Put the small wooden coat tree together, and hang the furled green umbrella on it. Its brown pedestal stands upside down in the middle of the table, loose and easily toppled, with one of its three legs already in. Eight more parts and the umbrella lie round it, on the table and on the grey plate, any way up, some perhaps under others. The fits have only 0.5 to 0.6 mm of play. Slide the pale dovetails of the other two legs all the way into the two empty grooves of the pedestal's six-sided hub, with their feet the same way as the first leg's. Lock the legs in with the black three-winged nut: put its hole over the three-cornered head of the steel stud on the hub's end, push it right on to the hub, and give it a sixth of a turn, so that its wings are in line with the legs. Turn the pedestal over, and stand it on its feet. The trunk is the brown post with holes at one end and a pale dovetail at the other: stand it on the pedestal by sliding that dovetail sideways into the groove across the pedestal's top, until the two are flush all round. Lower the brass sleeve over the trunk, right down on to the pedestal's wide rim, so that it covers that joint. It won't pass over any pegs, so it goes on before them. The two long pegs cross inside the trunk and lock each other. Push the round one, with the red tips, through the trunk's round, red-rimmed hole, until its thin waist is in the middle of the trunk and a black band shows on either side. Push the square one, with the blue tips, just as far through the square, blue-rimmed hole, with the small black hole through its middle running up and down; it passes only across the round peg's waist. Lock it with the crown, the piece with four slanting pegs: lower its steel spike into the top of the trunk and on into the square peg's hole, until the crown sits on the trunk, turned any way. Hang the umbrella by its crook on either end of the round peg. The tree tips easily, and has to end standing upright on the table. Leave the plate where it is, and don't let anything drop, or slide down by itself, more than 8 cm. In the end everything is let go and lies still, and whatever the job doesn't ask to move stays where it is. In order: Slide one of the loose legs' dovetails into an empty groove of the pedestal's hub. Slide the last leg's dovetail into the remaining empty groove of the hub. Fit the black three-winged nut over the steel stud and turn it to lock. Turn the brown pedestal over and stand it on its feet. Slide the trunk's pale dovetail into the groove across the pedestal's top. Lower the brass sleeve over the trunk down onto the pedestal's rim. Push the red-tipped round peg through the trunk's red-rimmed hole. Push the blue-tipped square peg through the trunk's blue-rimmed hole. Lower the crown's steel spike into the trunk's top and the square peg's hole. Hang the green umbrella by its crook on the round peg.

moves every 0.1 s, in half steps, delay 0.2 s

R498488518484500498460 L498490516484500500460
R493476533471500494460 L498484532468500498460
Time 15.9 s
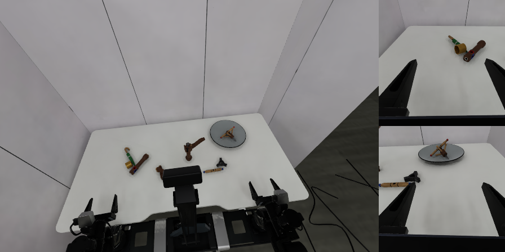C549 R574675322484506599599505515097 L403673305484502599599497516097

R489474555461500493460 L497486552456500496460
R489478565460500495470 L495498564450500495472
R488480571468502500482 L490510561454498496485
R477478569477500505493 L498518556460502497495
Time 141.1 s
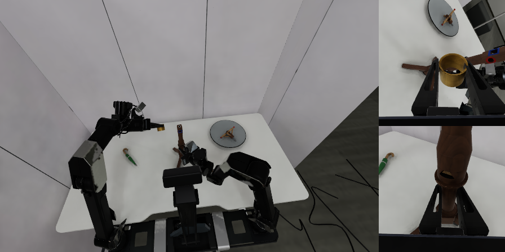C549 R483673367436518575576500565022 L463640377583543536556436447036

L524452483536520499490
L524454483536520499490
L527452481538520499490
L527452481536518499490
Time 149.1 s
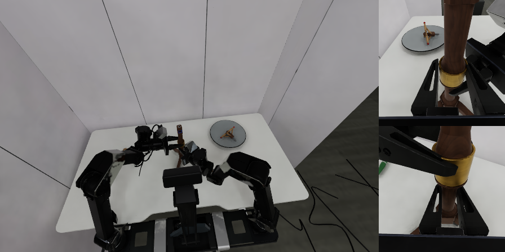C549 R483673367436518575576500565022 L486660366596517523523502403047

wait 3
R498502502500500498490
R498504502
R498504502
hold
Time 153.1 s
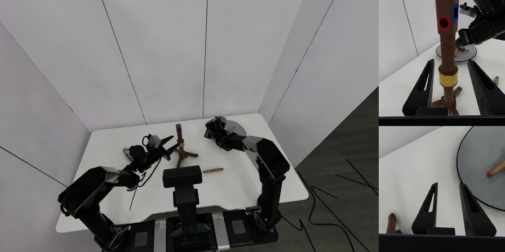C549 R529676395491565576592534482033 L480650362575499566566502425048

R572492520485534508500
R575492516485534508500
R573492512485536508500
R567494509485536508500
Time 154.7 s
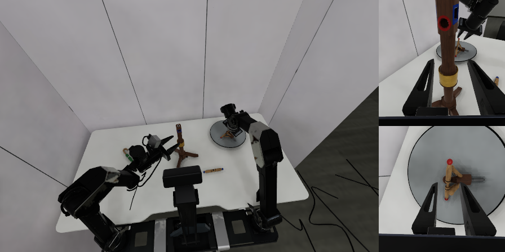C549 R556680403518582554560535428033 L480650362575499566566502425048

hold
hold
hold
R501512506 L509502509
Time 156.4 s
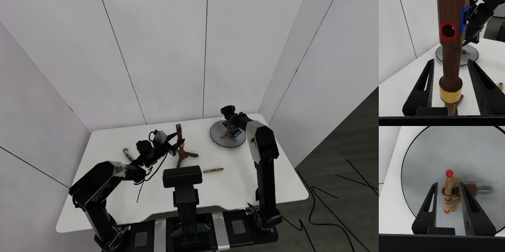C549 R557688407517583553558535427019 L485650368575500566566500425035

R500502500500500500492 L500498498500500500480
R500502500500500500492 L500500500500500500480
R500502498498500500492 L500500498500500500480
hold
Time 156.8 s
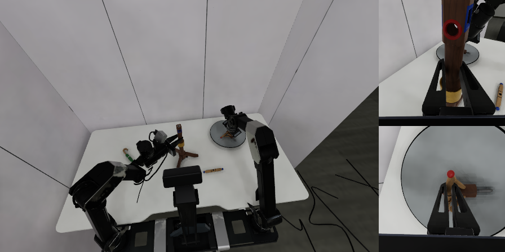C549 R557688408517583553559535427009 L485651368575500567567500425021

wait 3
R500478500
R500454500
R474430499513500508492
R448416495522500515492
R424416480528498520492
R413420472531496524492
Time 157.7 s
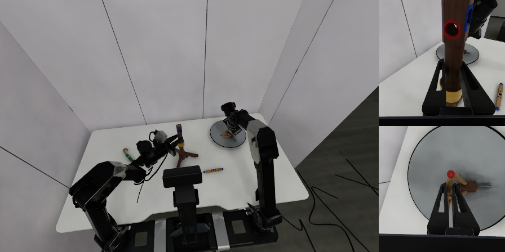C549 R554679406515582555556539427009 L485651368575500567567500425021

R414424462529494526492
R421428457527494528492
R426430454524496530492
R428430450524494530492
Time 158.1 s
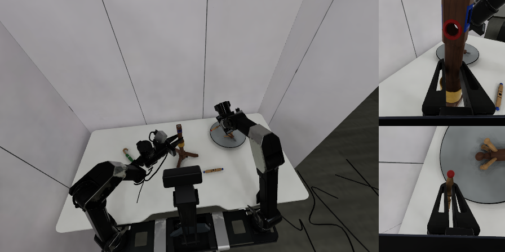C549 R538666401500571570548562437009 L485651368575500567567500425021

R433432445522492531492
R438434439520492533492
R444434436518492533492
R446436434518492533492
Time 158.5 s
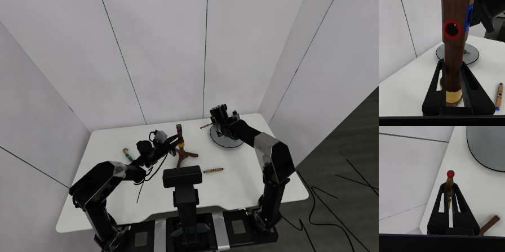C549 R525654391484559579534579448009 L485651368575500567567500425021

R453438433516490534492
R457440430514490534492
R466458449511492524492
R474474468507494511492
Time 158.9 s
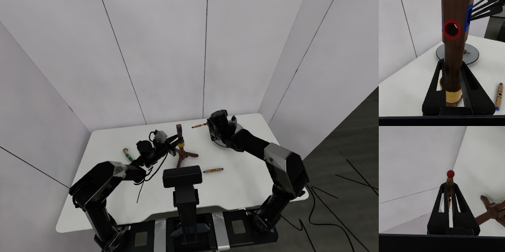C549 R516643379467545583517589458009 L485651368575500567567500425021

R480488483501498506492
R483490488
R485490490503498504492
R485490488503498504492
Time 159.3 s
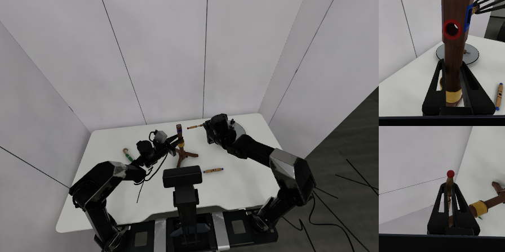C549 R512640375463541583512591460009 L485651368575500567567500425021

R485490488
R487490488501498504492
R493490493
R497492496
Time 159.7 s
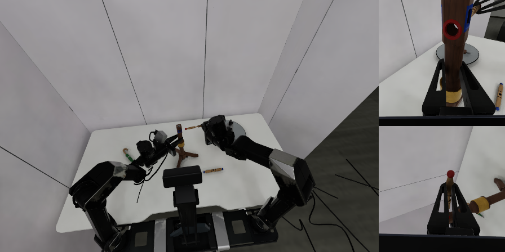C549 R509639373462540583511591461009 L485651368575500567567500425021

R498494498
R498494498
R498494498
R498494498
R498494498
R500496498
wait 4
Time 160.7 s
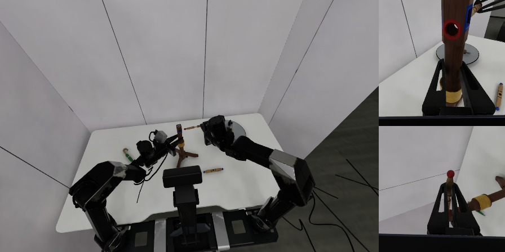C549 R509639373461540583511592461009 L485651368575500567567500425021

hold
R494502499
R488502498502498500492
R484504498504496501492
R490506499
R496508499
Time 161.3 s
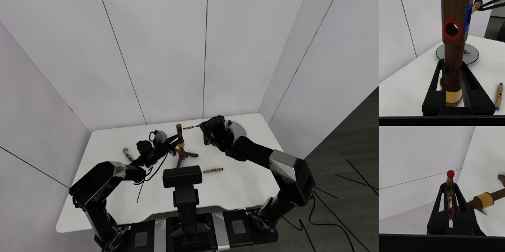C549 R507637372459537583509593463009 L485651368575500567567500425021

R498506502
R500506502
R500506502
R500504502
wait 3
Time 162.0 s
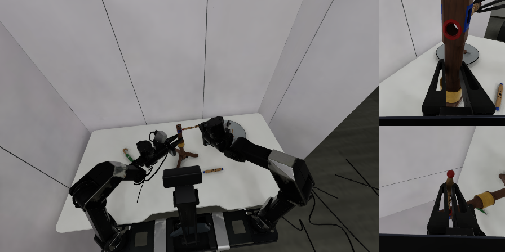C549 R506638372459537583510593463009 L485651368575500567567500425021

hold
R500502502
R500502502498498500492
R486502498
R474500495
R465500489
R459500486
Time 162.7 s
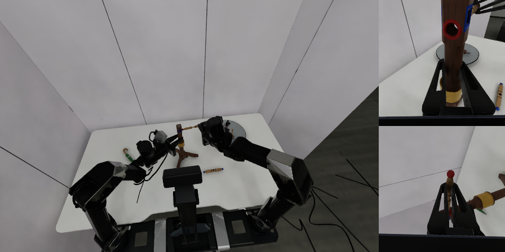C549 R505639373460538583511592463009 L485651368574500567567499426021

R459500488
R463498489
R467498490
R471500490
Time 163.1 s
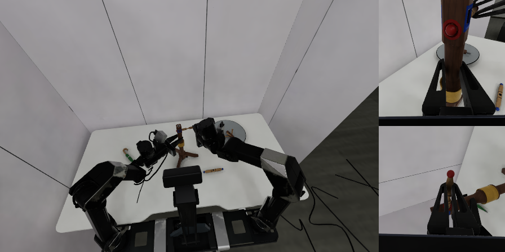C549 R498639370459538583511592463009 L485651368574500567567499426021

R475498491
R485498494
R486498496
R486498496
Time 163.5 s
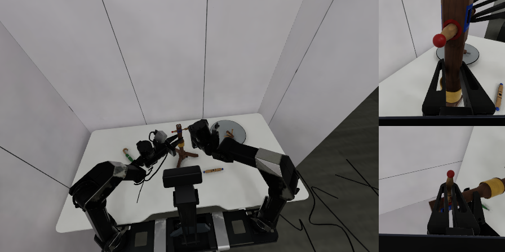C549 R494639369459538583511592463009 L485651368574500567567499426021

R483498494
R481498493
R485498494
R490498497
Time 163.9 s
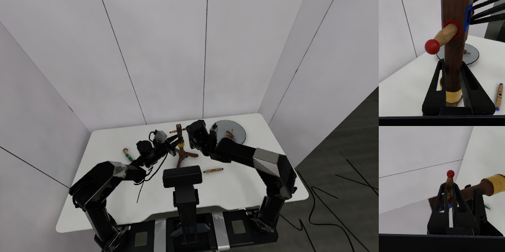C549 R491639369459538583511592463009 L485651368574500567567500426021

R496496497
R498496498
R498496498
R498498498
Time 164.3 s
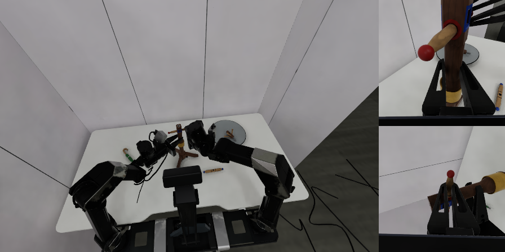C549 R491639368459538583511592463009 L485651368574500567567500426021

hold
R496500497
R494500497
R496498497
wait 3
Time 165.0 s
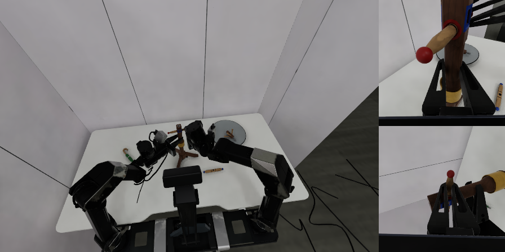C549 R490639368459539583511592463009 L485651368575500567567500425021

R498500500500498500514
R498500500500498500514
R500500500500500500511
hold
hold
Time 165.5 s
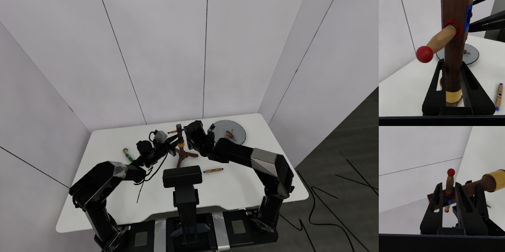C549 R490639368458539582511592462022 L485651368575500567567500425021

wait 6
R515488478
R530476456502498498500
R533468448
R550456470509488491500
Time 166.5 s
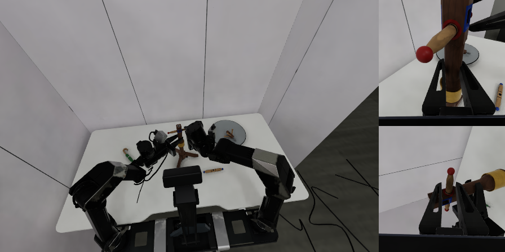C549 R492637364458538582512592463022 L485651368575500567567500425021

R566452491515480480500
R578450504517480478511
R576452504519482478511
R564470505517484476506
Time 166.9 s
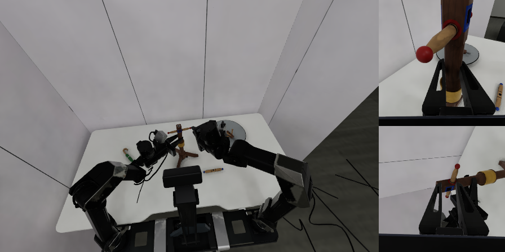C549 R503628360452536580527593474026 L485651368575500567567500425021

R554484501516482474500
R544504504514484472500
R537518507510486469500
R527532510506486469500
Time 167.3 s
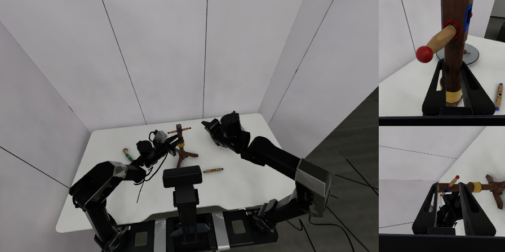C549 R513624361448536577547588491032 L485651368575500567567500425021

R521540511505486466500
R519548511503484466500
R517550512501484466500
R518554513501484466500
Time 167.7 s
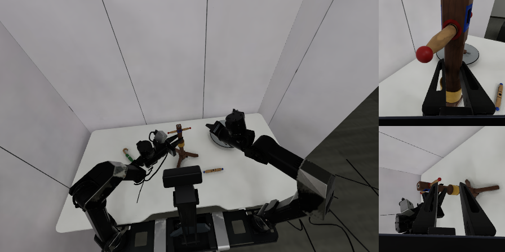C549 R517630362448544573567574503032 L485651368575500567567500425021

R517556510500482468500
R519556509498482467500
R519556509496480467500
R521556507496478469500
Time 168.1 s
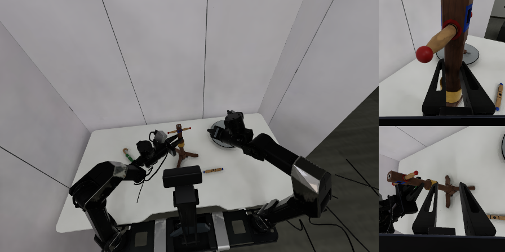C549 R520640364450555567581556515032 L485651368574500567567500426021

R523556507498478471500
R524556503498478471500
R524556501496476471500
R524556499494474473500
